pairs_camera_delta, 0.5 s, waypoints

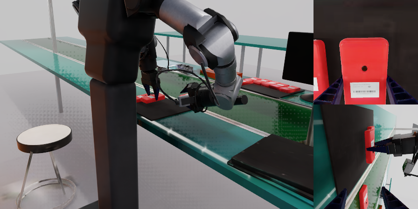R 116 -27 1250, -55 8 83, -21 -98 -4, 50. L -18 -38 1461, 18 88 44, 59 26 -76, 61. Camera 474, 0 -95 -32

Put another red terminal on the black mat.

R: position x=+0 y=+0 z=+0 rotation rx=-0.1 ry=+0.0 rz=-0.1 grip=+1 | L: position x=-2 y=+15 z=+0 rotation rx=-0.3 ry=+0.1 rz=+0.0 grip=-41
